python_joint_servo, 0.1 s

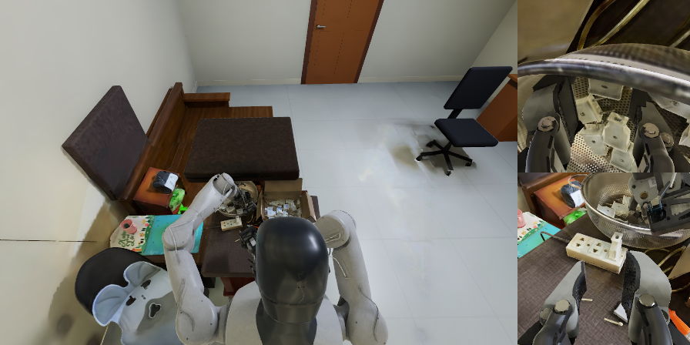R joints 46 -100 -40 -125 91 37 -72, 377 130 132, 82 55 -16, 56 -83 5, 31. L joints -10 -61 5 -57 126 -46 54, 579 124 39, 14 -46 -88, -48 75 -46, 40. Camera -107 54 1078, 66 1 -75, -1 -100 -2
right.servo_j([0.804, -1.738, -0.700, -2.182, 1.584, 0.651, -1.256])
right.gripper.move(0.031)
left.servo_j([-0.167, -1.071, 0.090, -0.987, 2.199, -0.802, 0.940])
left.gripper.move(0.040)

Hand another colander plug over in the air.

left.servo_j([-0.190, -1.086, 0.164, -0.979, 2.124, -0.775, 0.908])
